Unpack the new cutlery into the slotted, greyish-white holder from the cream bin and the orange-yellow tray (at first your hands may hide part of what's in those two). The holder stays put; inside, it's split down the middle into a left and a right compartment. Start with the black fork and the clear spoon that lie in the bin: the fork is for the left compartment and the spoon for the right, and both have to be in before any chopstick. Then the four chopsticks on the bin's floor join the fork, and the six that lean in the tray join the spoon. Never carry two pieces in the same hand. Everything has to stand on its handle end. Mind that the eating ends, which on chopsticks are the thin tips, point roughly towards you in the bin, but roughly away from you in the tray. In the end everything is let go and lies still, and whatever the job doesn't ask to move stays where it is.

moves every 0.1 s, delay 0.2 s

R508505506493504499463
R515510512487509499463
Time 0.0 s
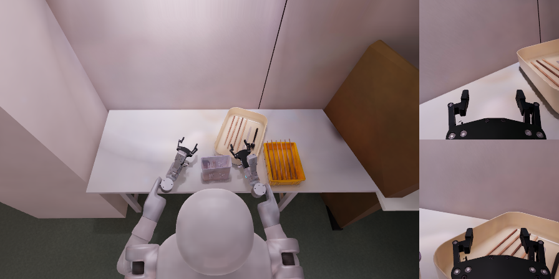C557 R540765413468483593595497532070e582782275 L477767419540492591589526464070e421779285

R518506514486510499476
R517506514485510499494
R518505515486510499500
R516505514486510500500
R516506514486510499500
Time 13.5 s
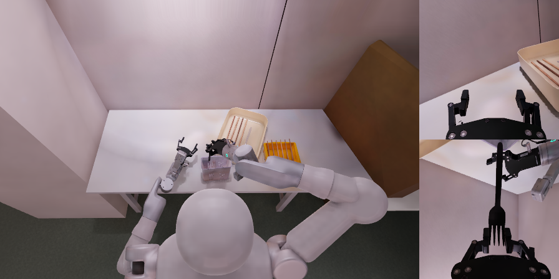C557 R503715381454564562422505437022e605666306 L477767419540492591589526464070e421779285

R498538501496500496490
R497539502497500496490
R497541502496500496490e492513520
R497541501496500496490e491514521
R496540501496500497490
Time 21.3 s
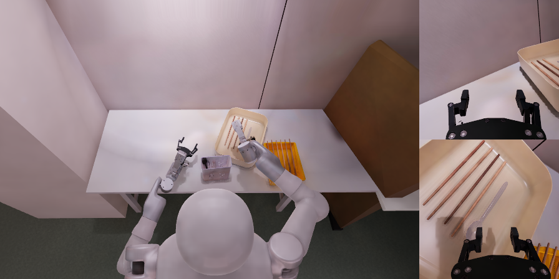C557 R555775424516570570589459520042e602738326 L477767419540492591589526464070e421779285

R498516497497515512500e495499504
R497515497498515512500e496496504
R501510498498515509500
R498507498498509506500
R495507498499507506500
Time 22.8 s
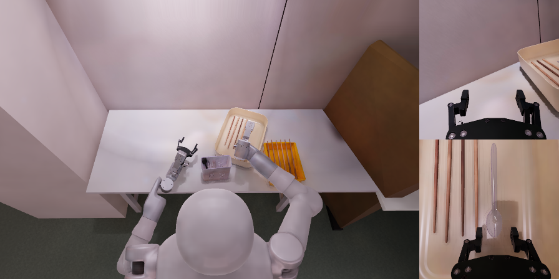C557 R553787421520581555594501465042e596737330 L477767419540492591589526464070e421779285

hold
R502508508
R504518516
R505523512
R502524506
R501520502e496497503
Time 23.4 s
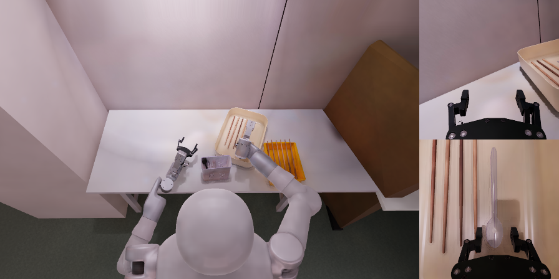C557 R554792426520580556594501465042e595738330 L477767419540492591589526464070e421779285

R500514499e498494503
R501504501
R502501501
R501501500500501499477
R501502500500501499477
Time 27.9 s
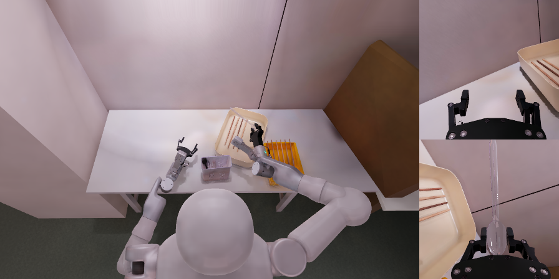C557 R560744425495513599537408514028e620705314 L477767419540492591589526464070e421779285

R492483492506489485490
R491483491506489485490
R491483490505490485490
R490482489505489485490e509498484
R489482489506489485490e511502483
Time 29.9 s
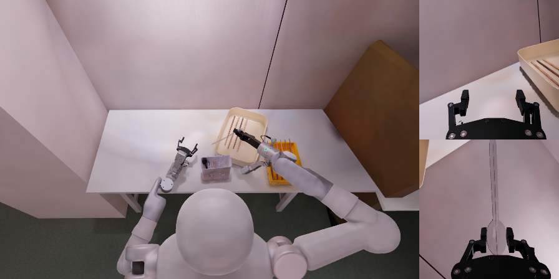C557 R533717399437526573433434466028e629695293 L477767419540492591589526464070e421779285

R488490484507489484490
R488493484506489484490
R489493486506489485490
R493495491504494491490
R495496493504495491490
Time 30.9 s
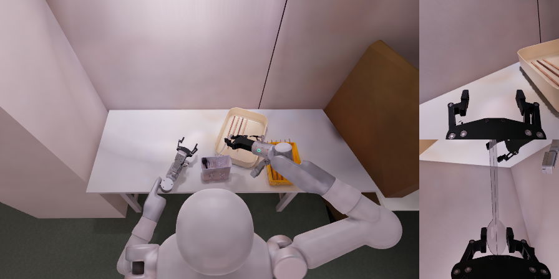C557 R523713386433547558427476435028e626687295 L477767419540492591589526464070e421779285

R497499496503495494490
R497500496503494492490
R497502495504492487490
R497500496504494490490
R498499499502498496490
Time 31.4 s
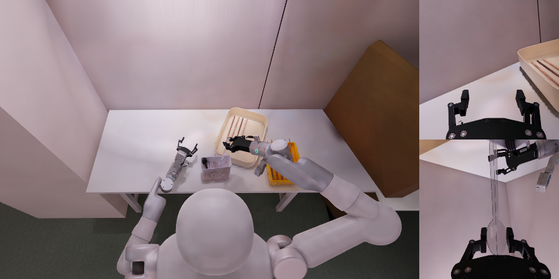C557 R521714383436556552433491427028e624684297 L477767419540492591589526464070e421779285

hold
hold
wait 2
R502514499501500501490
R504529498
R505537497499500502490
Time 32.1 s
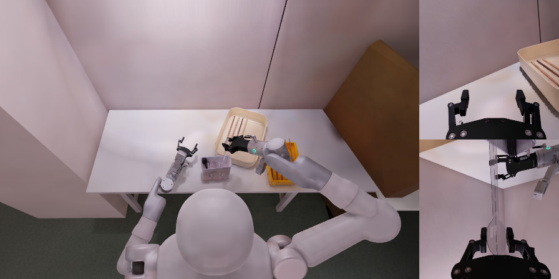C557 R520714383437558552435498424028e622682298 L477767419540492591589526464070e421779285

R504537497
R504539497499500503490
R504540496500500503490e509523499
R504541495499500503490
R503540495499500503490
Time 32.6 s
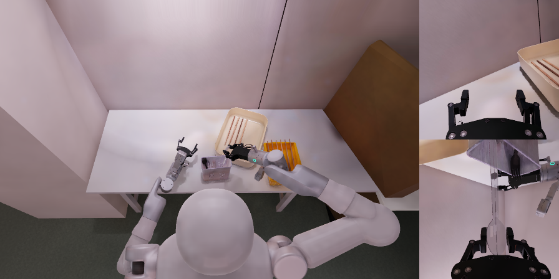C557 R522731382436555553435498424028e626689297 L477767419540492591589526464070e421779285

R504537496
R503526496
R502521497499500502490
R502519498
R502520496
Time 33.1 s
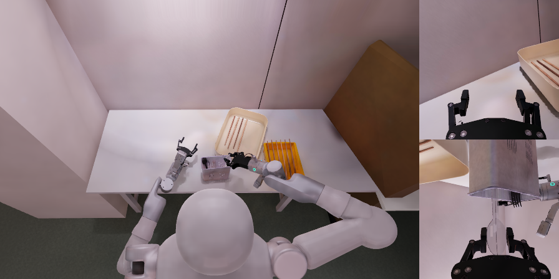C557 R524746382433551554436497424028e628697297 L477767419540492591589526464070e421779285

R501516497e502511500
R501513498e503512499
R502511498499501501490
R502510499
R501509499500500501490
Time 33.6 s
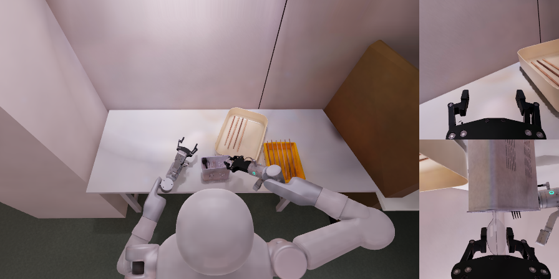C557 R524753381433551554435496424028e629701297 L477767419540492591589526464070e421779285

R501510498
R501509498
R501506499
R501503499
R501502499
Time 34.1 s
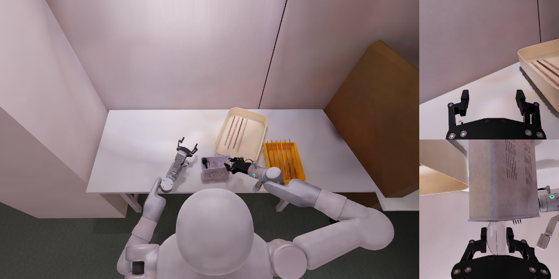C557 R524756381433551554436496424028e629702297 L477767419540492591589526464070e421779285

R501502499
R501502500
hold
hold
hold
R500500500500500501515
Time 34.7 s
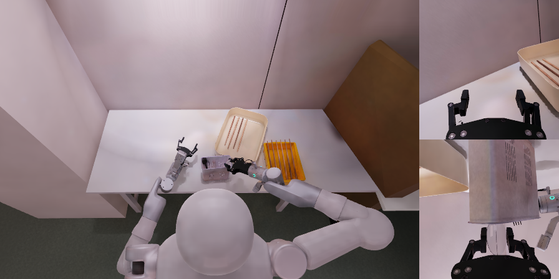C557 R525756380433551554435495424028e629702297 L477767419540492591589526464070e421779285

R500499499500500501515
R504496497500500500511
R506492496
R507485498495504506500
R507480501490508511500
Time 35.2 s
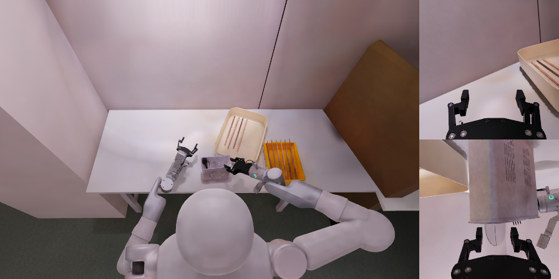C557 R526756380433551554435495424042e630703295 L477767419540492591589526464070e421779285

R506480507490509513500
R505482513491510513500
R506485517490511513500
R506487518491511513500
R506489519491511513500
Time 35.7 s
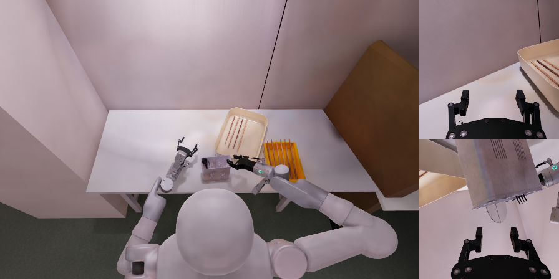C557 R529748382430546555429468437042e632704291 L477767419540492591589526464070e421779285

R505491518491511513500
R505492519492511512473
R505493519492511512473
R505494519492512513483
R505495518492512513500
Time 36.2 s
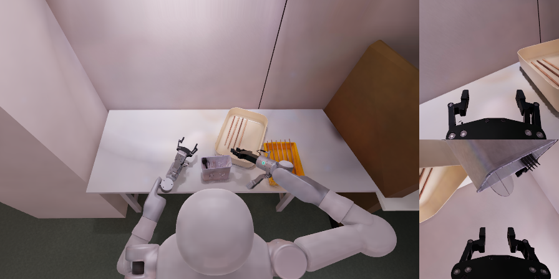C557 R533743392433538563429441460025e631704293 L477767419540492591589526464070e421779285

R505497518492512512500
R505497518493513512500e498506508
R505499517493512512500e497507508
R504502515492512513500
R505501516492513513500
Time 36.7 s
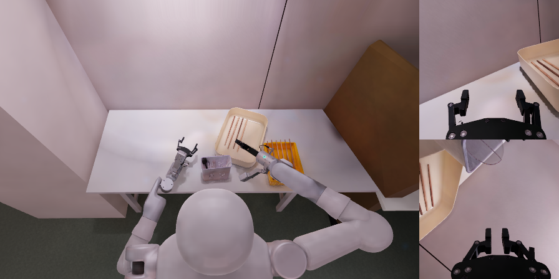C557 R537741402441531575442420488016e630705296 L477767419540492591589526464070e421779285

R504501516492512512500
R504503515493512512500
R504504515493513512500
R503505514492512512500
R503504514493512512500
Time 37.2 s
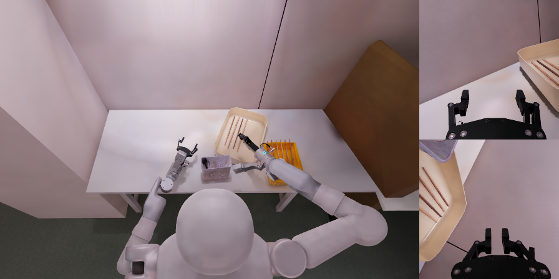C557 R541742410453529583460409509016e628706301 L477767419540492591589526464070e421779285

R504506514493513513500
R503508513493513513500
R502509513493513512500
R502509512493512512500
R502509511493512512500
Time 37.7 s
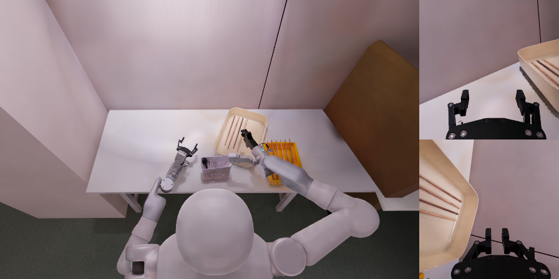C557 R545745417467531589488405528016e625709308 L477767419540492591589526464070e421779285

R503510511493513512500
R501511511493513512500
R501512510492513512500
R500513509492513512500e488520513
R500513509493513512500e487522512
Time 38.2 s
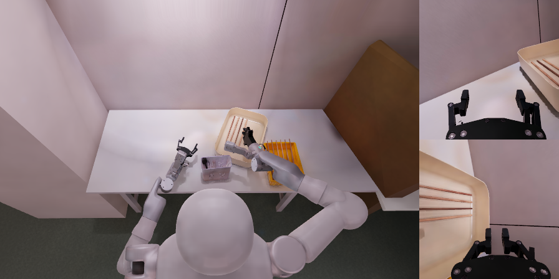C557 R548751423483536592518410539016e620714315 L477767419540492591589526464070e421779285

R499516507492513513500
R500515507492513512500
R499514507493514512500
R499515506493514513500
R497517504492513513500
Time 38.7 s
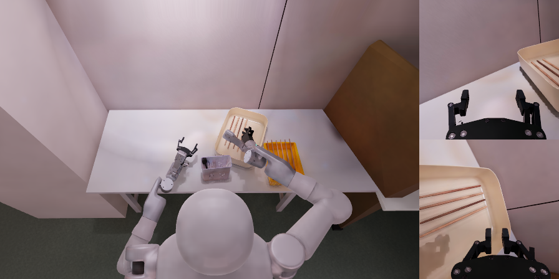C557 R550757428497546589548422541016e614723321 L477767419540492591589526464070e421779285

R498516504492513512500e482516509
R496516503492513512500e481514509
R497514503493514512500
R496516502493514513500
R495518500492513513500e480514507
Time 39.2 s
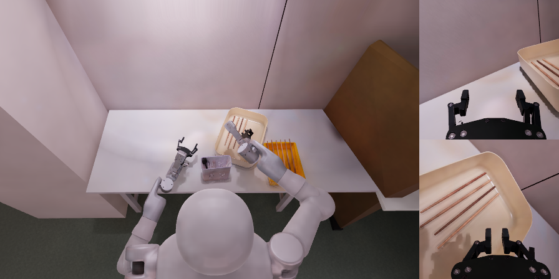C557 R550765430508557582573441534016e605733326 L477767419540492591589526464070e421779285

R494518499492514512500e481508507
R496514501493514511500
R493514500493514512500
R494516498493514512500
R492516497493514512500e487497507
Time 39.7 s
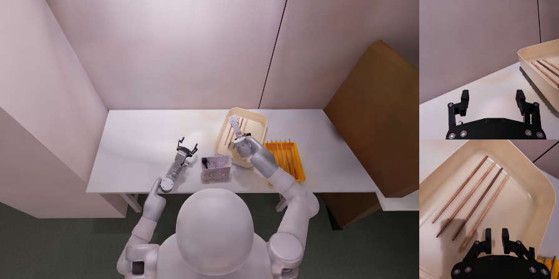C557 R549773430515569571591463518016e595741329 L477767419540492591589526464070e421779285

R493516498492515512500e490491509
R497510500494515510500
R495509499495513510500
R495506499496508507500
R496506499496507505500e497489506
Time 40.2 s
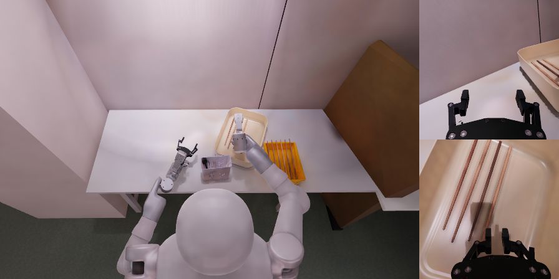C557 R547782429516581557599485493016e587741333 L477767419540492591589526464070e421779285

R496506499496509506500e499486507
R501502502497509505500
R500502501498506504500
R497503500497508505500
R497505499496511507500e495488506
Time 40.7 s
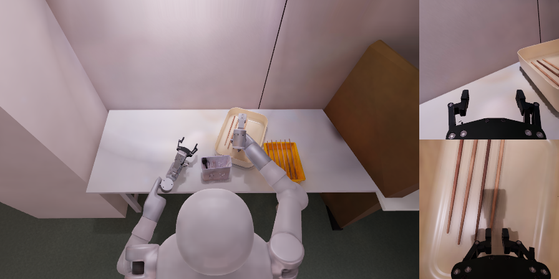C557 R547785428516586549598493481016e585738334 L477767419540492591589526464070e421779285

R498503501497510506500
R499499502499505502500
R497498501
R497497501
R498498500
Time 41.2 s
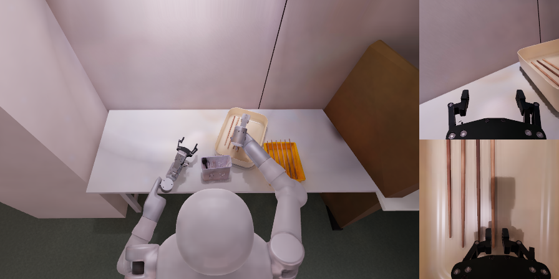C557 R546788428515589543595500467016e583736336 L477767419540492591589526464070e421779285

R498498500
R498498500
R498499500
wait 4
R500511503
R500522505
R503527505
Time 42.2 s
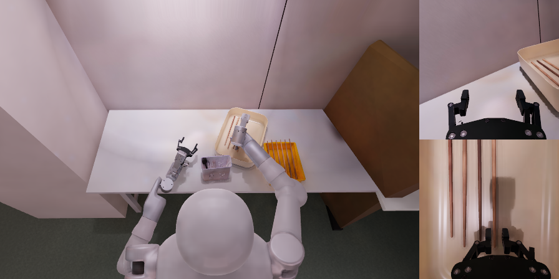C557 R546788429515589543595500468016e583736336 L477767419540492591589526464070e421779285

R503528504e498500501
R503520502e500498501
R504511501
R501506501500499500494
R501506500500499500494
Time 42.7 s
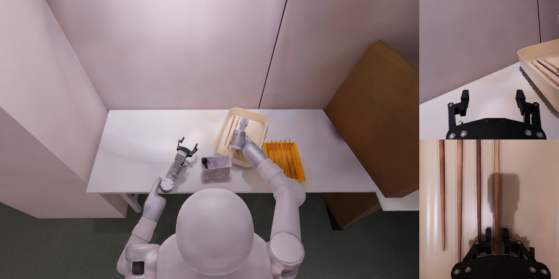C557 R546799431515589543595500468016e581736337 L477767419540492591589526464070e421779285

R502506499
R502505499
R503504499500500500491e502494502
R503504499500500500491e503493502
R503503499
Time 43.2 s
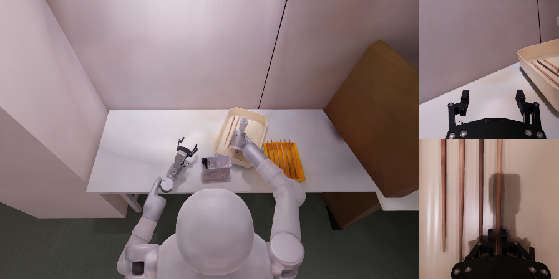C557 R546800431514589544595501469006e581736337 L477767419540492591589526464070e421779285

R503503499
R503493499
R502484498
R501465499504501498498
R500450499508500498498
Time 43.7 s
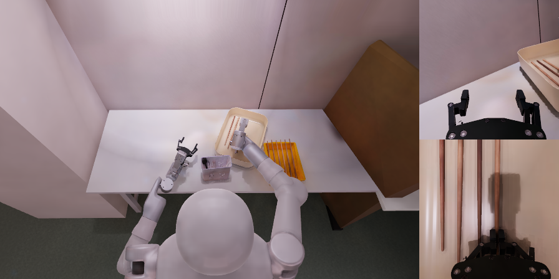C557 R546798430514589543595500469004e584733337 L477767419540492591589526464070e421779285

R499445500513499497498e521481498
R501446501517500495498e522480497
R501468500511500497498
R501490501504500499498
R502499501
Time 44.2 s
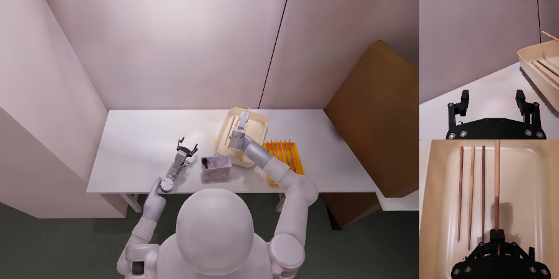C557 R546776429519579559595500468003e590728336 L477767419540492591589526464070e421779285

hold
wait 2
R503493503502494494498
R505486505504488488498
R506482506505487487498
R506481506505487487498e510478499
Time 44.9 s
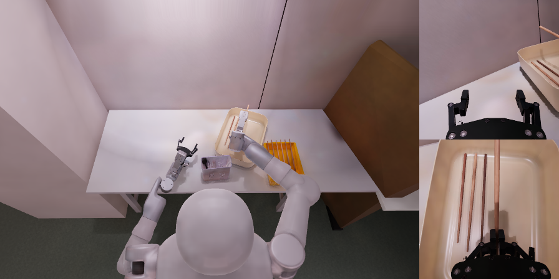C557 R546773430521575562596495474003e592726336 L477767419540492591589526464070e421779285

R505481505505487486498e510476499
R507478506506487485498
R505480504505486486498
R505481503505487486498
R504480503505487486498
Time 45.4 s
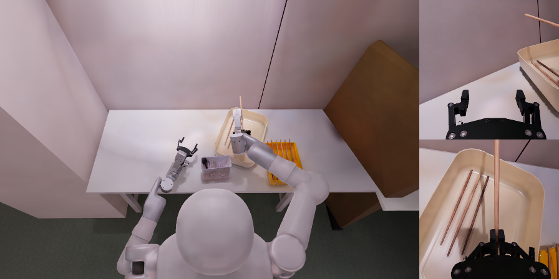C557 R549764433522564574596471497003e596717335 L477767419540492591589526464070e421779285

R502481502505487486498
R502480501505488486498
R501481500504487486498
R500480499505487486498
R501479499505488486498
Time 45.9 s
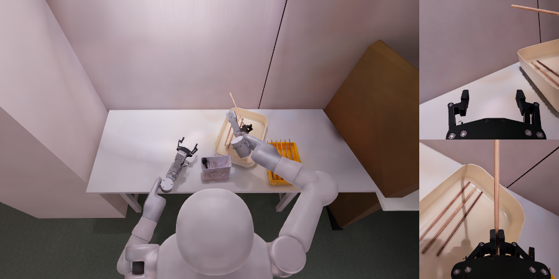C557 R549755434518552583583446516003e601711332 L477767419540492591589526464070e421779285

R499480497504488486498
R499478497505488486498
R497478495505487486498
R497479494505488486498
R497478494505488485498
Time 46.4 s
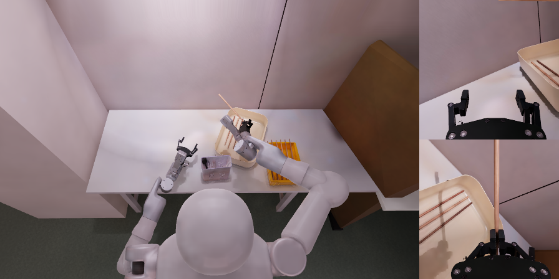C557 R548745433509542590560425529003e605703328 L477767419540492591589526464070e421779285

R495479493505488485498e505473489
R495478492505488486498
R493477491505488486498
R494476490506488485498
R492477489506488485498
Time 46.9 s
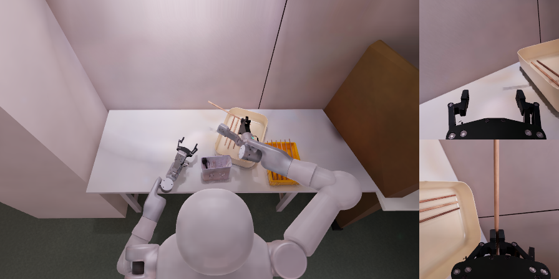C557 R544735429497534594530411533003e608692323 L477767419540492591589526464070e421779285

R492478488505489486498
R491478488505488486498
R490478487505488485498
R490479486505489485498
R488479485506488486498e505489485
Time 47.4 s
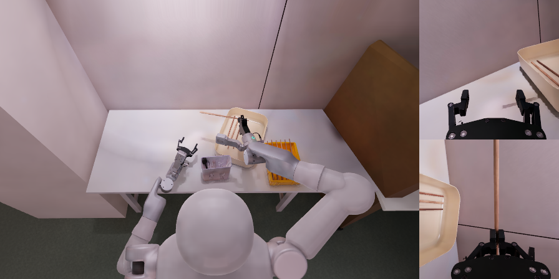C557 R539725423484529594497404529003e609681316 L477767419540492591589526464070e421779285

R487479485506488486498e508493486
R489482484504489486498
R487481483505488485498
R487481483506488485498e506494486
R487482482506488485498e509500489
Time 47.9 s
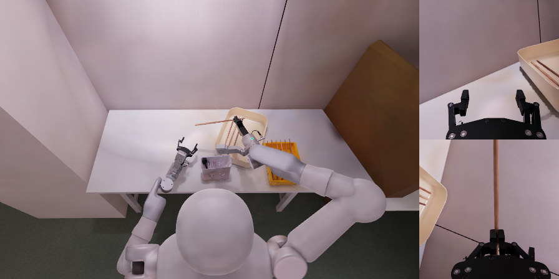C557 R532716415470528591465408517003e610673309 L477767419540492591589526464070e421779285

R486483482505489487498
R485483481505489486498
R485485481506488485498e506500491
R485486481506488486498e509506495
R485489480505488487498
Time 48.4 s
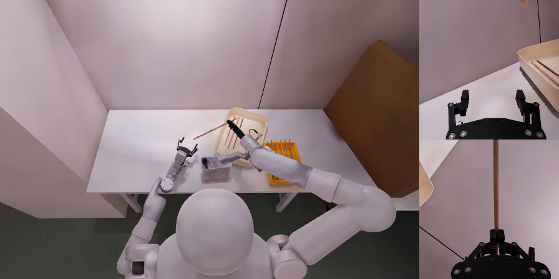C557 R524709406459530586438421498003e612670302 L477767419540492591589526464070e421779285

R484490480506488486498
R484488480507488486498e504503498
R483491480506488486498e505506501
R483494481506488488498
R484495482507487488498
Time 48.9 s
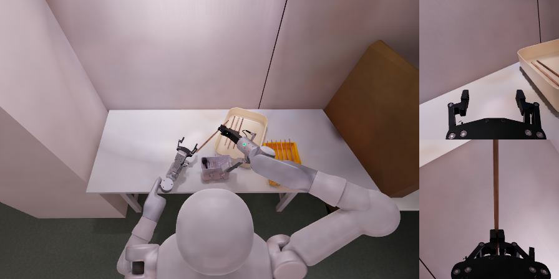C557 R515704396449535578422442475003e614670299 L477767419540492591589526464070e421779285

R484495482507487488498
R486495484507488488498e501503503
R491496491505493493498e503507506
R494499494504493494498
R493500491506491491498
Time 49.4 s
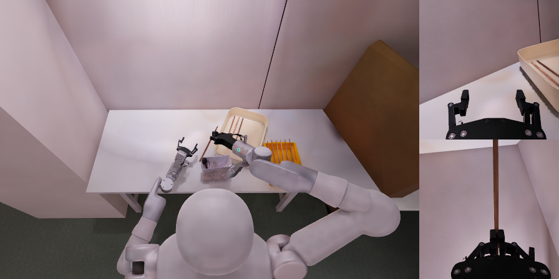C557 R507702387441540570420464452003e614670299 L477767419540492591589526464070e421779285

R494498493505493493498
R494498494505493493498e501504504
R494498495506493493498e501506505
R495500495505493494498
R497500496503495496498
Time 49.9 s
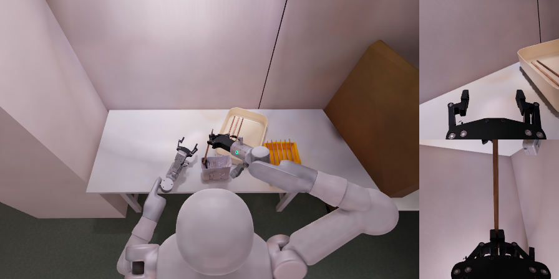C557 R503703383437543565423481439003e614671300 L477767419540492591589526464070e421779285

R497500497505495494498
R495501497508492491498
R495501497506493492498e499502505
R499500499502497497498e500504504
hold
